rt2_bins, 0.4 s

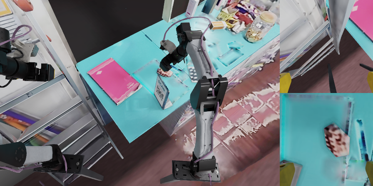R 508 -183 137, 25 28 -93, 75 -66 0, 90. L 274 357 300, 46 -1 -89, 2 -100 2, 94. Camera -90 -42 827, 50 1 -86, 5 -100 2

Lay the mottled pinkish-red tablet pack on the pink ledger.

0 138 125 109 128 128 133 10 128 128 128 128 128 128 0
